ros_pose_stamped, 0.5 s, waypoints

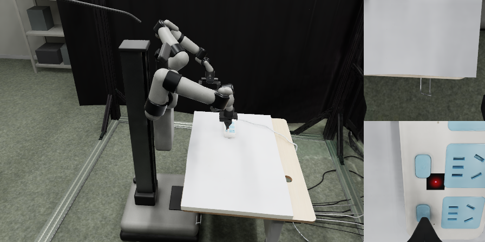R 380 113 52, -1 1 -100, 100 -4 -1, 0. L 272 350 150, 0 -34 -94, -100 0 0, 88. Base. Camera 216 -1313 1066, -6 82 -56, 100 7 0
right_pose: {position: {x: 0.3800, y: 0.1126, z: 0.0524}, orientation: {x: -0.719, y: -0.695, z: 0.000, w: 0.004}}
right_gripper: {position: 0.0000}
left_pose: {position: {x: 0.2717, y: 0.3505, z: 0.1502}, orientation: {x: 0.697, y: -0.696, z: 0.121, w: 0.124}}
left_gripper: {position: 0.0884}
base: {forward: 0.0000, left: 0.0000, turn_left: 0.000}

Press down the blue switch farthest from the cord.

right_pose: {position: {x: 0.3732, y: 0.1122, z: 0.0431}, orientation: {x: -0.719, y: -0.695, z: 0.003, w: 0.010}}
left_pose: {position: {x: 0.2719, y: 0.3505, z: 0.1502}, orientation: {x: 0.696, y: -0.697, z: 0.122, w: 0.124}}
left_gripper: {position: 0.0896}
